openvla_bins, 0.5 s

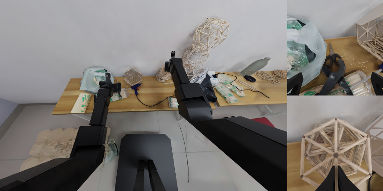R 215 -223 680, 7 -8 99, 100 7 -7, 4. L -243 -95 635, -7 -48 87, 99 6 11, 99. Base. Camera 659, 0 -50 -87

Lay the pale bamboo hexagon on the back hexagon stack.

132 126 127 129 128 130 0 128 128 128 128 128 128 253 128 128 128
